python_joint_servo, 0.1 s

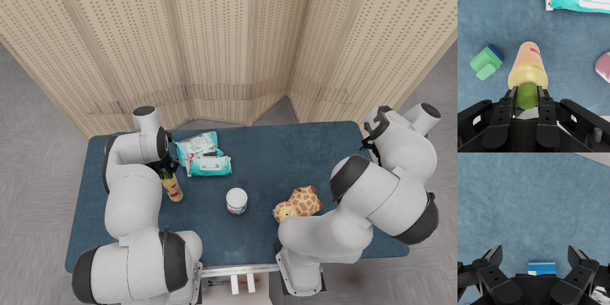R joints -20 -7 -28 -135 4 121 -24, 314 -574 234, 0 17 -99, -95 -32 -5, 85. L joints 10 -28 -8 -151 -3 110 -39, 319 263 255, -23 0 -97, -2 -100 1, 24. Camera -153 38 1222, 49 -3 -87, -9 -100 -2
right.servo_j([-0.353, -0.128, -0.495, -2.362, 0.063, 2.118, -0.415])
right.gripper.move(0.085)
left.servo_j([0.180, -0.497, -0.137, -2.637, -0.055, 1.916, -0.674])
left.gripper.move(0.024)

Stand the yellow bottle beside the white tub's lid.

left.servo_j([0.028, -0.681, -0.226, -2.700, -0.128, 1.819, -0.641])
left.gripper.move(0.000)
